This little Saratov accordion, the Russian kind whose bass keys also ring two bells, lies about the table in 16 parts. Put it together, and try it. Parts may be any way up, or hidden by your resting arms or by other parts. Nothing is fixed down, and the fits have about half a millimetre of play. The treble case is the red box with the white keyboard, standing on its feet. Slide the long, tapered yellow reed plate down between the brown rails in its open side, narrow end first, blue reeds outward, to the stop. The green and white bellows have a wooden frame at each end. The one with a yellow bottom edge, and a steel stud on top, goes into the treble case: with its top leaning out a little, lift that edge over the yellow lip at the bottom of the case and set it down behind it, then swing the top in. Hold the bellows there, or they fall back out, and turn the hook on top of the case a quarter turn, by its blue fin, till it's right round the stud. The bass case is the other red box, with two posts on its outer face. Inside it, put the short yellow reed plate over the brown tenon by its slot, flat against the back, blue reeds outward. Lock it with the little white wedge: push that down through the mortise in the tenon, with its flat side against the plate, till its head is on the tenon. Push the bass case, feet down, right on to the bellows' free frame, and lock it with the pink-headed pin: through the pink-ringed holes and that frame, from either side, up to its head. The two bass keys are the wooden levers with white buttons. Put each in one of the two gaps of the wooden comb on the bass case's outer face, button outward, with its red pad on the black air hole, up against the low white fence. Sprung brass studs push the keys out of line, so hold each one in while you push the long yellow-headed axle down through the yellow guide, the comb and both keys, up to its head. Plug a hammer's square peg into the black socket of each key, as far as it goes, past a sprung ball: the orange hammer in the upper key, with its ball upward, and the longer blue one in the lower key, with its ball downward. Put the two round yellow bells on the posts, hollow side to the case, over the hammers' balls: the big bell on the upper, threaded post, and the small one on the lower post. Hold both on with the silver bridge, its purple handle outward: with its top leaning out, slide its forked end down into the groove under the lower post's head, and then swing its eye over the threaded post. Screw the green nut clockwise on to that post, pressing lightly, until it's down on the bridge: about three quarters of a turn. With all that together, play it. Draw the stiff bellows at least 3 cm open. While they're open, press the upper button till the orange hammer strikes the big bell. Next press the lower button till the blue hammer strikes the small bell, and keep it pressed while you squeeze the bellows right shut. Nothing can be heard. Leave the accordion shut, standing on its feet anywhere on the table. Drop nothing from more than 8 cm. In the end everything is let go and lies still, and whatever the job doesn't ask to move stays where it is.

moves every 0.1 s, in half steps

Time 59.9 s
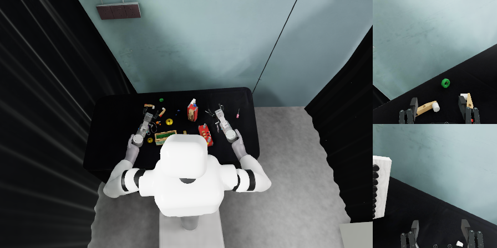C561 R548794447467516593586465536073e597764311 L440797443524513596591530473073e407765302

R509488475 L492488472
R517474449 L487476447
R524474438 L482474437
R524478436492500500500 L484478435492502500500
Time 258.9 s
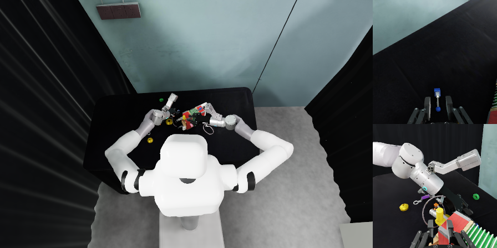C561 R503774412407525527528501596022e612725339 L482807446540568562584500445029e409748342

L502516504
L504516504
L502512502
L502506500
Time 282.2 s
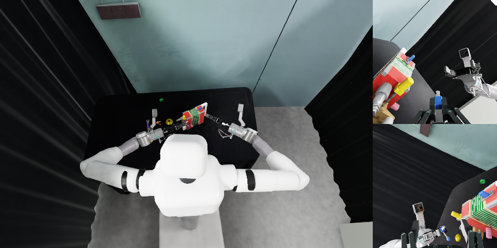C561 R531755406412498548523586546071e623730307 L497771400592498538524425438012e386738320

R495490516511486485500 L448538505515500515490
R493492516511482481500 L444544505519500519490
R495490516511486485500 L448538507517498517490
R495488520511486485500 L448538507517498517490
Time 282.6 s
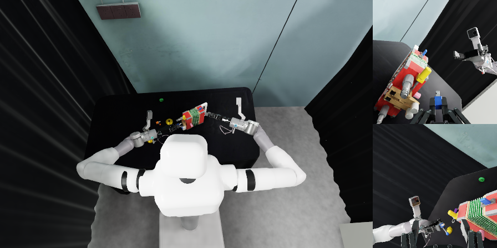C561 R530754409407507537528579555071e622732312 L487779400592504538532437429012e384736318

R493494518511480481500 L446544509521500521490e497502488
R495488518511486487500 L457538511515500515490e499504490
R493488520511484485500 L459538514517498515490
R491496519513478477500 L457548517525500523490
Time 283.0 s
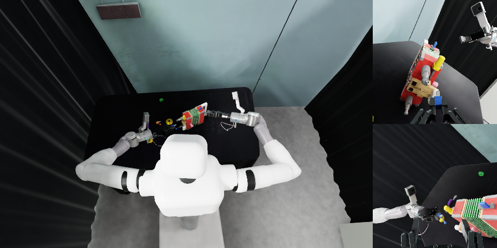C561 R529755411405518525530570564071e619733320 L478787403591511539540453421012e384736318

R490486527517478477500 L463554518526500525490
R490486527517476477500 L471550524526500525490
R490488527517476477500 L490542529528500524490
R488488527517476477500 L500538530528500524490
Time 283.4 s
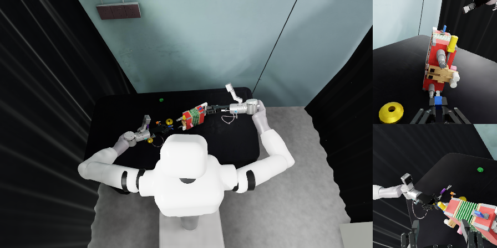C561 R528754415406533511529557577071e614732332 L473797408588520542546478414013e386738320

R487490525515476477500 L522530531527500522490
R487492525515476475500 L536526536527500522490
R489494525515476475500 L554512533517502515490
R487494523515476477500 L560502534510502507490
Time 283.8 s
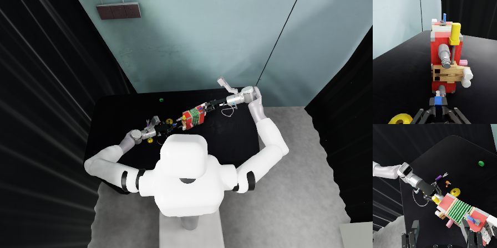C561 R527755419412548500525545586071e609727343 L479802414585525545548497412013e390741325

R487496523517476477500 L539498520506500504490
R489498523517474475500e465444552 L514500505
R489498521515474475500e465426550
R493502522516476473500
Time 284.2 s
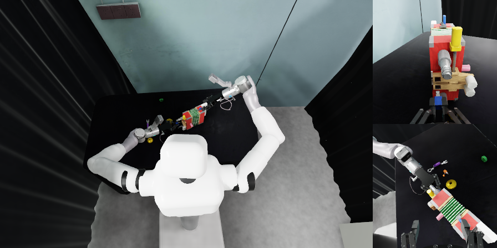C561 R525756423424564490513530594071e601715354 L484802417585525546548500412013e392743327

R493504520516476473500
R495506518516476471500
R499508520516476469500
R497508518516476471500e436414528
